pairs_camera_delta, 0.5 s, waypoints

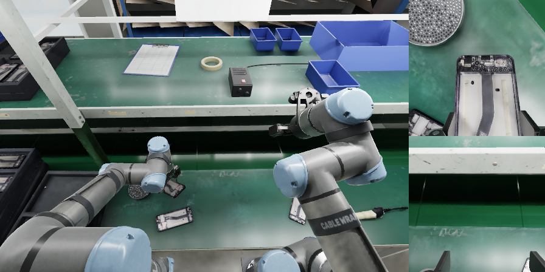R 283 -7 711, -4 18 98, 100 -1 4, 88. L -166 240 972, 1 67 74, 65 -56 50, 74. Camera 975, 0 -66 -75

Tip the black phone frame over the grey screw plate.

L: position x=+175 y=+8 z=+15 rotation rx=+13.5 ry=+11.0 rz=+26.4 grip=-12
